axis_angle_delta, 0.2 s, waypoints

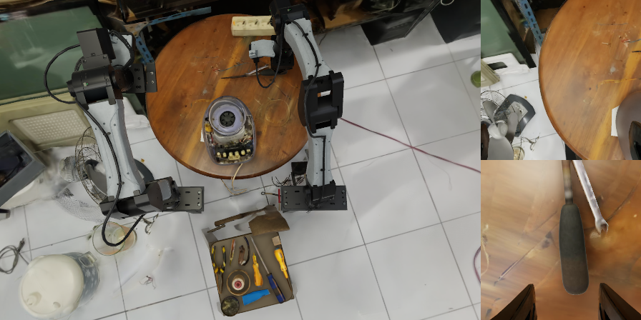R 426 -118 77, -3 7 -100, 100 2 -3, 44. L 284 272 306, 48 0 -88, 0 -100 0, 98. Camera -89 2 1104, 19 0 -98, -1 -100 0

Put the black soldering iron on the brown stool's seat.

right position: 0.9 0.3 -0.5; rotation: 0.42 -0.17 0.89 4.5; gripper: 4.5
left position: 0.0 0.0 0.0; rotation: 0.52 -0.31 -0.80 0.4; gripper: 9.8
